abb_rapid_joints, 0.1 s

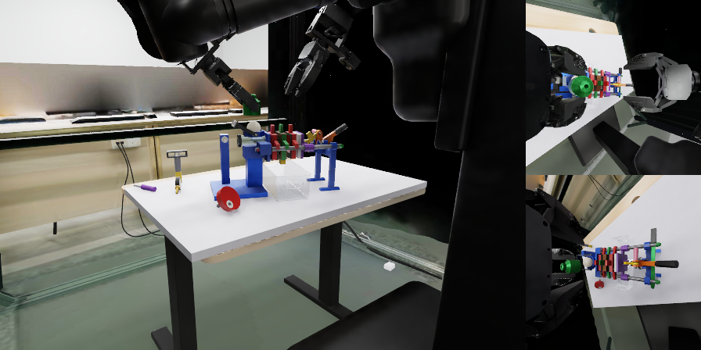R joints 61 -147 -73 -119 58 -45 18, 368 56 266, 19 47 -86, -93 36 0, 82. L joints -55 61 -50 -103 27 16 -87, 394 162 242, -26 -67 -70, -93 36 0, 49. Camera -407 690 313, 79 -55 -26, -57 -82 0
T_ROB_R: MoveAbsJ [60.6,-147.5,-73.4,-118.7,58.4,-45.0,18.1], vmax, fine, tool0;
T_ROB_R: g_MoveTo 82.4;
T_ROB_L: MoveAbsJ [-54.7,60.7,-49.7,-103.5,27.4,15.6,-86.7], vmax, fine, tool0;
T_ROB_L: g_MoveTo 48.9;

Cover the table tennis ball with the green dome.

T_ROB_R: g_MoveTo 82.2;
T_ROB_L: MoveAbsJ [-55.0,59.2,-50.2,-102.1,26.5,15.1,-86.6], vmax, fine, tool0;
T_ROB_L: g_MoveTo 6.4;
